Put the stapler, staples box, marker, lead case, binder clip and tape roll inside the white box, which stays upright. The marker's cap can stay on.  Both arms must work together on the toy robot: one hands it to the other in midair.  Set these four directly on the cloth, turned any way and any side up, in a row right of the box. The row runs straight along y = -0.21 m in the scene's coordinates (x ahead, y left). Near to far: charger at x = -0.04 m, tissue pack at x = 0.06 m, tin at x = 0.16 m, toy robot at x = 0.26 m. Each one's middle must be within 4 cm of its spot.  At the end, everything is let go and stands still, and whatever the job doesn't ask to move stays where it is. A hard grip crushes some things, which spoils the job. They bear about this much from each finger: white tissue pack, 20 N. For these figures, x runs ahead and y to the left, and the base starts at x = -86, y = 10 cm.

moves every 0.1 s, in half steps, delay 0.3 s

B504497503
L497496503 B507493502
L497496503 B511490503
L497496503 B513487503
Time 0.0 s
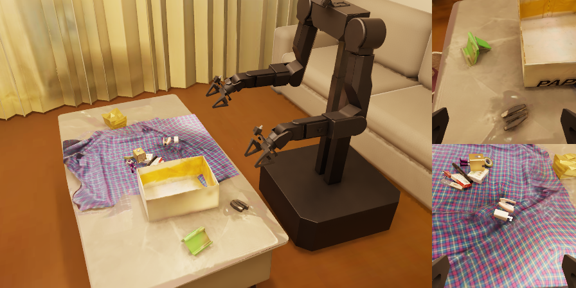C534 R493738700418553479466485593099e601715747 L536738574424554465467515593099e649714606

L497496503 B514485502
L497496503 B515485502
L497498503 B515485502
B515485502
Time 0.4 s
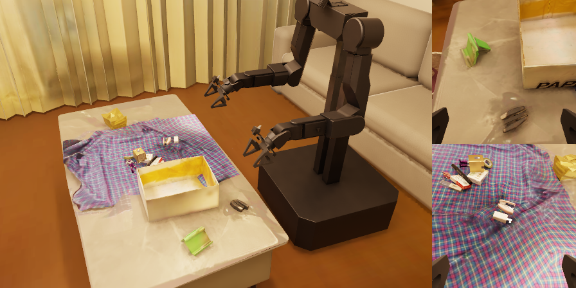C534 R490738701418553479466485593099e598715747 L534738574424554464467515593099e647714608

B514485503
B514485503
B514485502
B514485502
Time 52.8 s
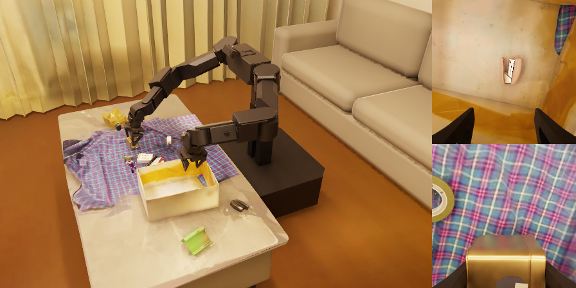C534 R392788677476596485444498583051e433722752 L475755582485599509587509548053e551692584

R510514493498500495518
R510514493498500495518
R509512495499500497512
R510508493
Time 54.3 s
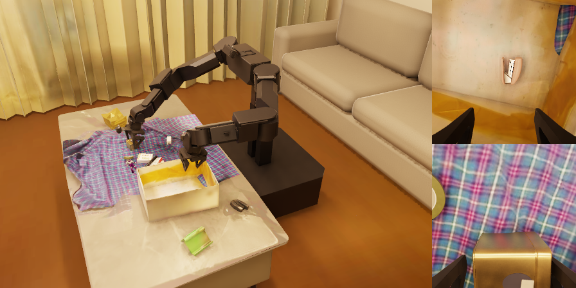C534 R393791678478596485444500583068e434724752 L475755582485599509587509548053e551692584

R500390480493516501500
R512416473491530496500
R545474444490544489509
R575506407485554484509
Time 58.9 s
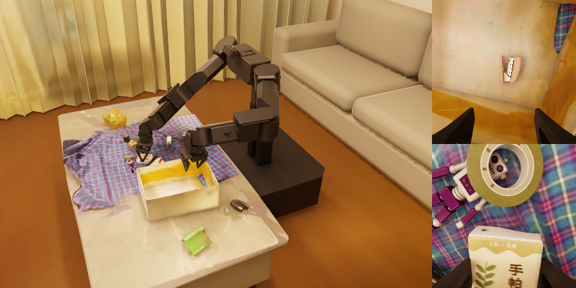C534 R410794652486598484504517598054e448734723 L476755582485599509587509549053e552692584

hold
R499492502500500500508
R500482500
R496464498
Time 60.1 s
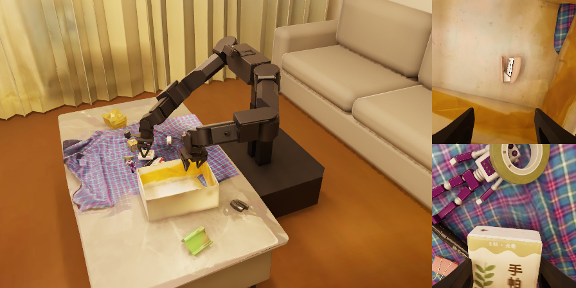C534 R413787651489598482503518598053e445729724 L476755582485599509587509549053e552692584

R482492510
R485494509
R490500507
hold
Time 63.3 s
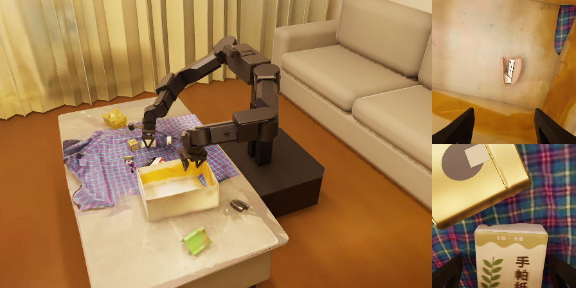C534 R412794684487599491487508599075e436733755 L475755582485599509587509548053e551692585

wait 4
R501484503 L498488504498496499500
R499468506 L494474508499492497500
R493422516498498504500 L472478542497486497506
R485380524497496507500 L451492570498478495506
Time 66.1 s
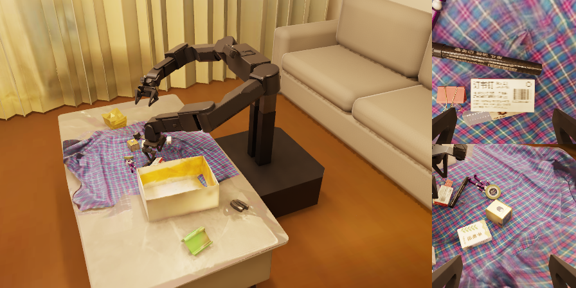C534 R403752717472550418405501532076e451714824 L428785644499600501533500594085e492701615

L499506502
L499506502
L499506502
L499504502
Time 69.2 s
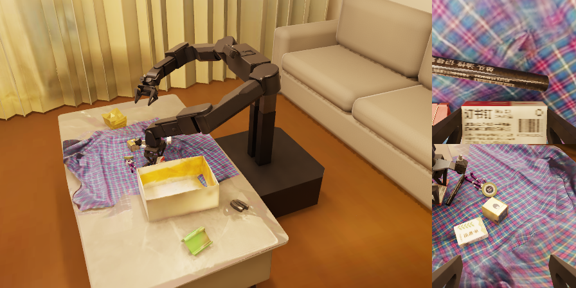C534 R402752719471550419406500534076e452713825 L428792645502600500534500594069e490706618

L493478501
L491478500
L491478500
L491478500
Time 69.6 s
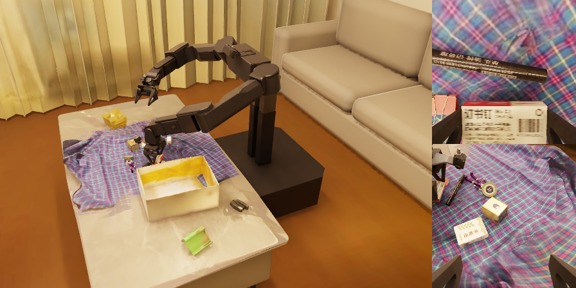C534 R402752719471550419406500534076e452713825 L428790645502600499534500594069e490703618

L492482499
L497492501
hold
hold
hold
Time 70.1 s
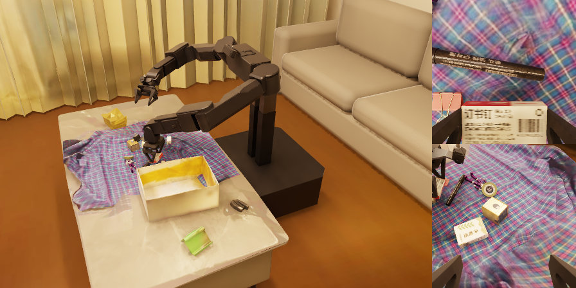C534 R402752719471550419406500534076e452713825 L427787645500600500534500594069e491702617

hold
L498486499
L498472499
L501434489499500506500
L506406483501500507500
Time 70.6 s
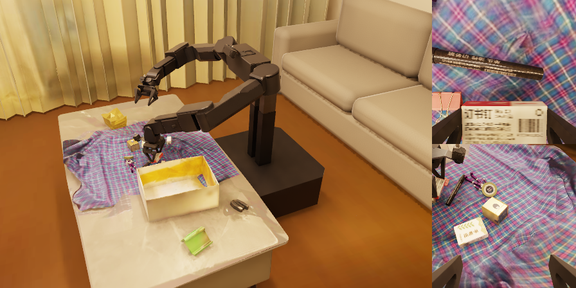C534 R402752719471550419406500534076e452713825 L427787645501600501534499594069e491701616

L524398452504500511500
L538406427503500512500
L561438400504500511500
L562460392504500511500e599466433
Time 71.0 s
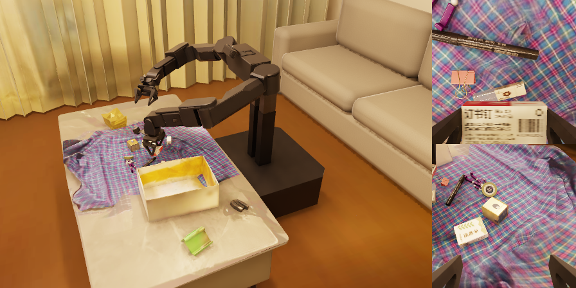C534 R402752719471550419406500534076e452713825 L428773642498600501533500594069e496694611

L567478387503500508500e596476443
L566484383499500506500
L571494378501498507500
L571496374501498507500
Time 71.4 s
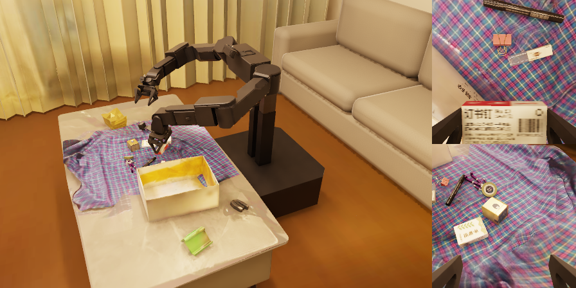C534 R402752719471550419406500534076e452713825 L438759622488599505534499594069e515686597

L563516375499496506500
L556536376499492508500
L545584411500494504500
L540628437502494501500
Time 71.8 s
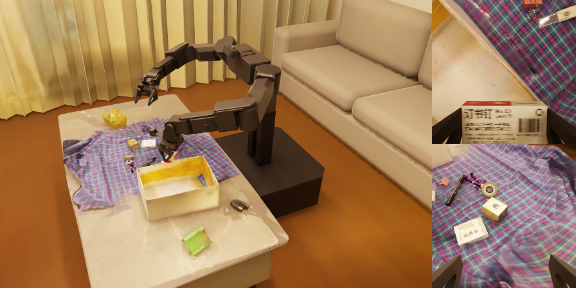C534 R402752718471550419406500534076e452713825 L452755601481598509536498593070e534684589

L529650471502496495500
L520642485501496494500
L506614496
L505598503498502495500
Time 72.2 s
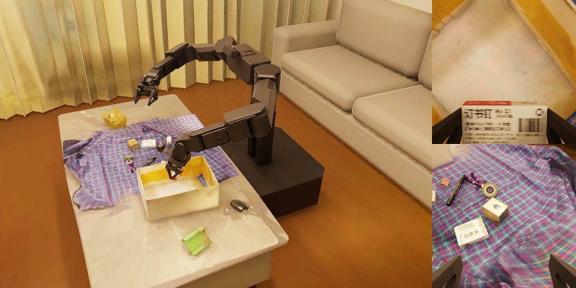C534 R402752718471550418406500533076e451713824 L458768585472596510534500594070e541689586

L505574498
L511560496498500495500
L509546495498500495500
L509540500499500493500
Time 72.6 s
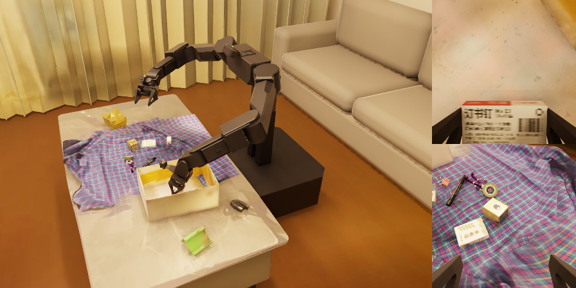C534 R402752718471550418406500533076e451713824 L459786584471595510533500594070e536697587

L508532502498502495500
L507526503498502495500
L508524502498502495514
L508524502498502495514
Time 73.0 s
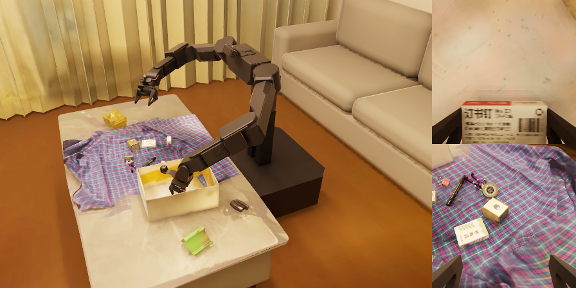C534 R402752718471550418406500533076e451713824 L459791584471595510532500595070e535700588

L508524502498502495509
L508524502498502495500
L507518503
L504510502
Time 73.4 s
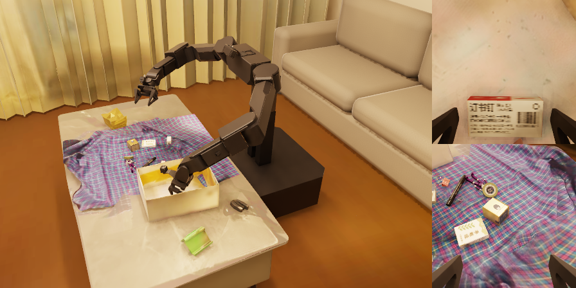C534 R402752718471550418406500533076e451713824 L459791584471595510532500595082e534700588

L503506499
L500506500
L500504500
hold
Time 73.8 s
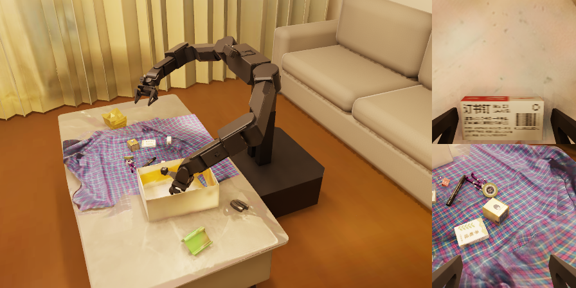C534 R402752718471550418406500533076e451713824 L460793584473596509533500595082e534701588

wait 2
L500488500498504499500
L500474500498506499500
L498432499498512499500
L493392501497520501500
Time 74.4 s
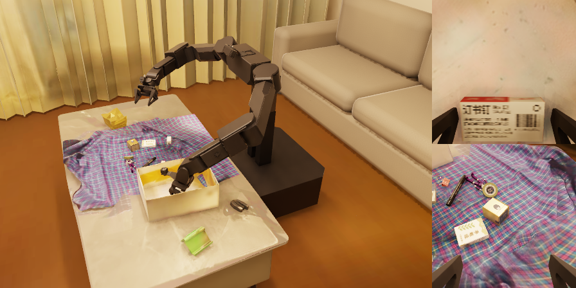C534 R402752718471550418406500533076e451713824 L460794584474596509533500594082e533701588

L485362504496526505500
L485360517493532501500
L468378556493542501495
L452396590494550499495
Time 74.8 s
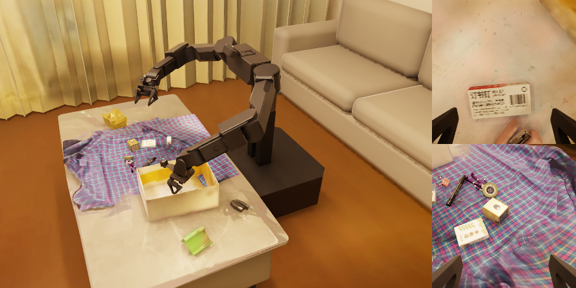C534 R402752718471550418406500533076e451713824 L460781585479597510545500590082e534694588

L437434623493556497490
L427458638492556498490
L436480638491554496490e410496542
L440482631493552497490e409498548
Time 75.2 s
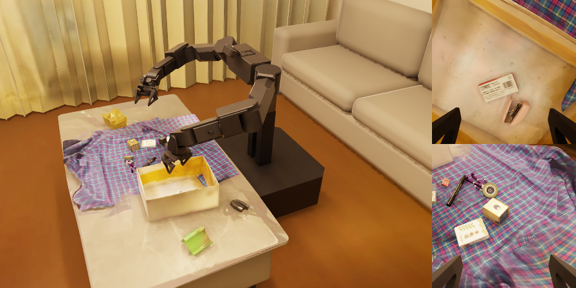C534 R402752718472550418406500533076e451713824 L456761594486599509569503573076e532684590

L435494631495552497490
L438512625491554496490
L452544595495544496490
L464568563497536497491
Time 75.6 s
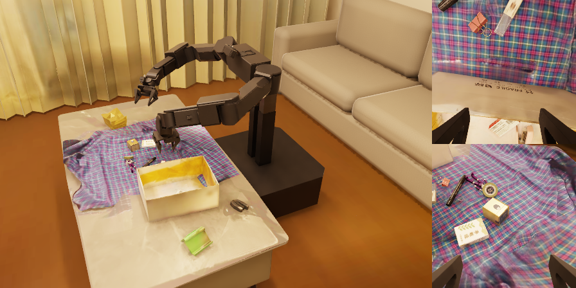C534 R402752718471550418406500533076e451713824 L444757620494600506591503540059e513682599

L486594522498524495495
L491600509501516498500
L495582506504506500500
L497564512507500499500
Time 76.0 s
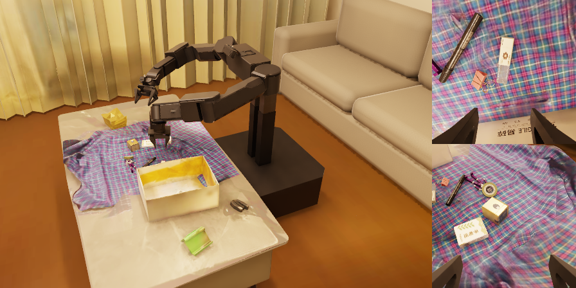C534 R402752718471550419406500534076e452713825 L436769637499600500600501506045e497689611

L491536505
L491520509
L491506505
L491498505
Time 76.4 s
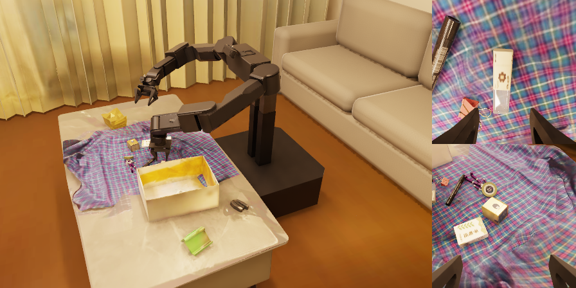C534 R402752719471550419406500534076e452713825 L436786637501600499600499500045e494701614

L491494505
L493494506
L493494506
L493494506
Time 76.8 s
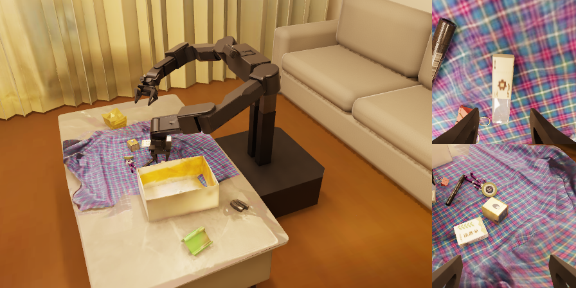C534 R402752719471550419406500534076e452713825 L436788637501600500600499500045e493703614

L496496505
L497498503
hold
hold
L503512499499504502500
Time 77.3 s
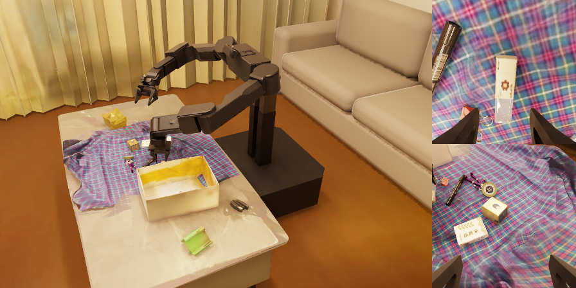C534 R402752719471550419406500534076e452713825 L435787638500600501600500501045e493703614

L504526495499508502500
L510542502501508498500
L512550503502506496500
L506538505
L502524501
L500512496498498499495
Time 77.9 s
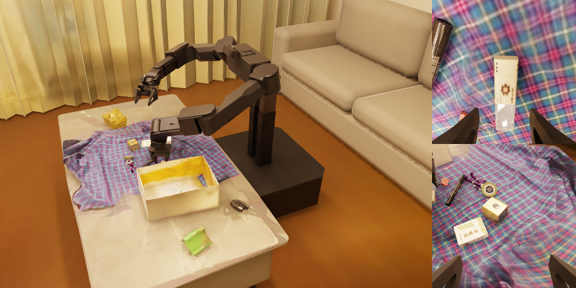C534 R402752719471550419406500534076e452713825 L436792637499600500600501496044e493706615

L502508495498498499495
L503508499500500500490
L504508500501500498490
L505508498501500498490
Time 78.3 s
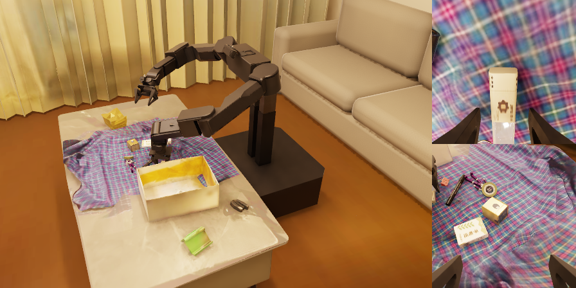C534 R402752719471550419406500534076e452713825 L436796638499600500600501495041e493708616

L505508498498500499490
L503506497498500499490
L504504500501500498490
L503504499500500500490
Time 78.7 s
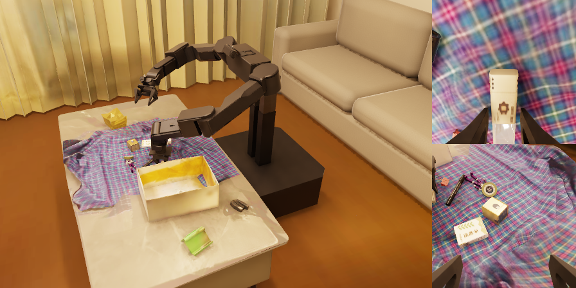C534 R402752719471550419406500534076e452713825 L436796638499600501600501496026e493708616

L501502498500500500491
L503502499500500500495e497494503
L501502498500500500495
L502494495498500499495
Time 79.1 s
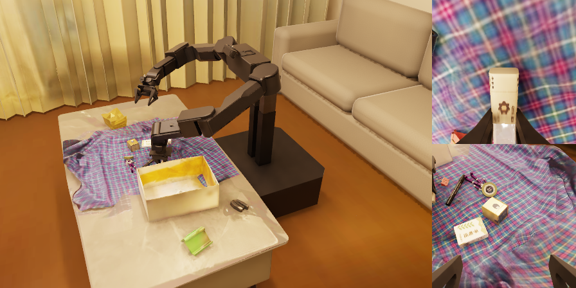C534 R402752719471550419406500534076e452713825 L436796638499600500600501496018e493708616

L501484498498500499505
L501466503
L496450500
L493454492
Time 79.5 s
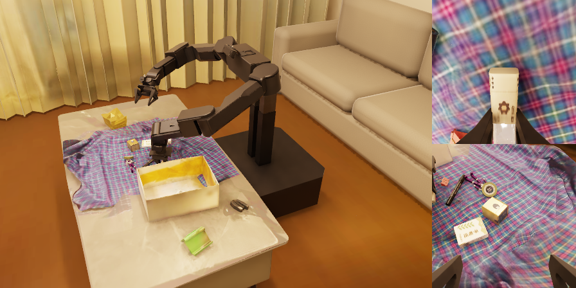C534 R402752718471550419406500534076e452713825 L436796638500600501600500496018e492707616

L493468490
L500486496
L499490497
L497490497
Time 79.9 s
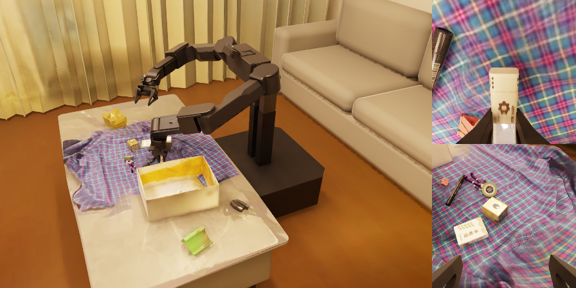C534 R402752718471550419406500534076e452713825 L436790638500600500600500496019e493704615

L497490497
L496490494
L496490494
L498494495
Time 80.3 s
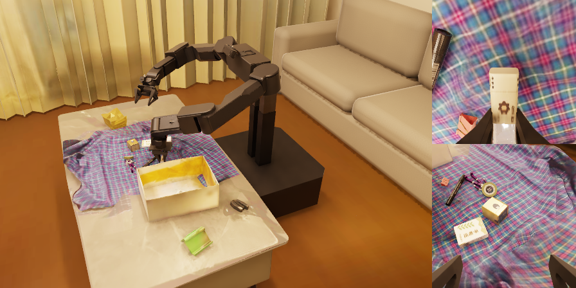C534 R402752718471550419406500534076e452713825 L436789639501600501600499496018e493703615

hold
hold
hold
hold
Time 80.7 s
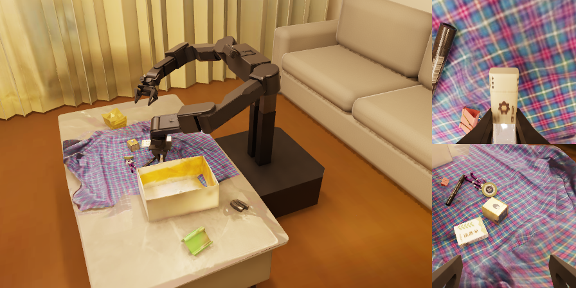C534 R402752718471550419406500534076e452713825 L436788638500600500600500496018e493702614

L501488498
L498472499
L496434494
L499406493499498502500
L501390463498496505500
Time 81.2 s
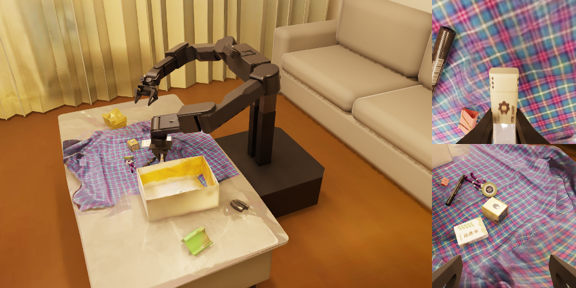C534 R402752718471550419406500534076e452713825 L436787638500600501600500496018e494701614

L508390438498496505500
L521422402498492504500
L524452379498492505500
L526484371500490504500
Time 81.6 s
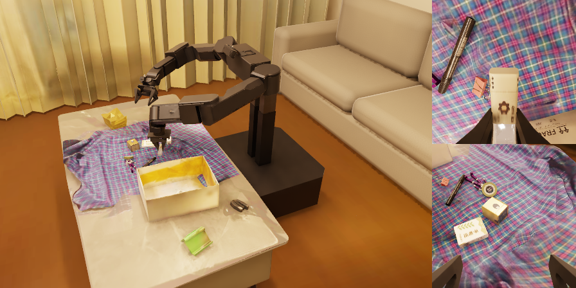C534 R402752719471550419406500534076e452713825 L437767635499600502600501498018e497690610

L521498371504486506500e551524460
L522510380508486506500e540522470
L526506376503490503500
L524518384506488505500
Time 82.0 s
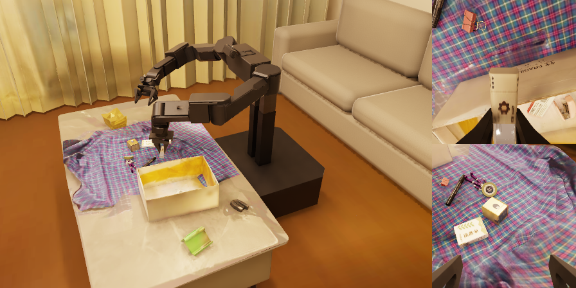C534 R402752719471550419406500534076e452713825 L442757610496600498600504500018e508685602

L529532379502488501500
L533562385495488498500e485502509
L526584404494486499500e481530509
L520608446496490498500
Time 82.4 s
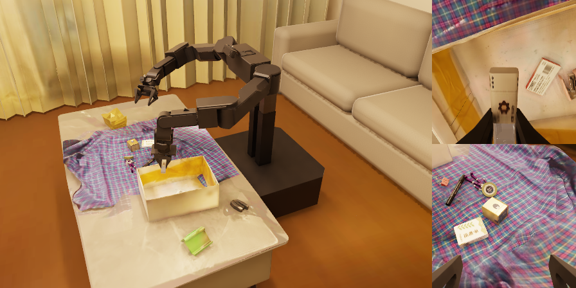C534 R402752718471550419406500534076e452713825 L446760587492600503600508505018e514686598

L516628479497492497500
L506612505502496496500
L492582512
L486552507
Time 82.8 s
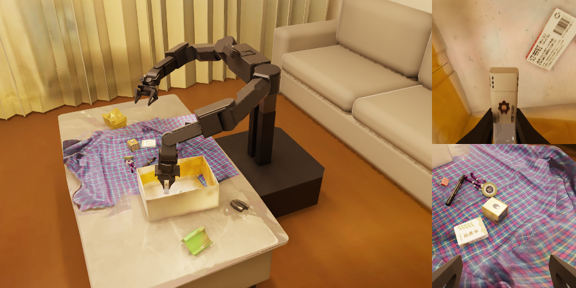C534 R402752718471550419406500534076e452713825 L451776570490599498599510511018e512690599

L492540503
L498534505
L498530505
L492518507
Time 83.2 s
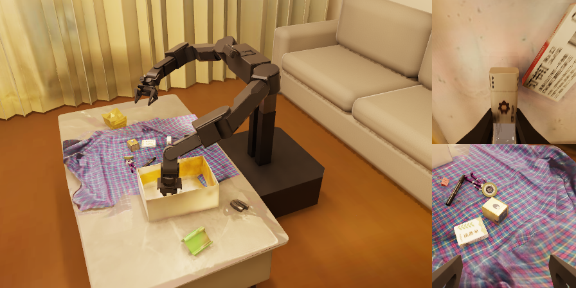C534 R402752718471550419406500534076e452713825 L451790570491600499599509512018e508700601

L492512507
L494510508500500500514
L495510506500500500514
L494510508503500499510
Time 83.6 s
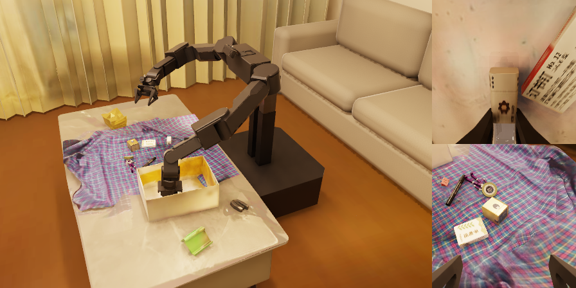C534 R402752718471550419406500534076e452713825 L451793570491600499599509513018e507702601

L494510508
L496508505
L498506504
hold
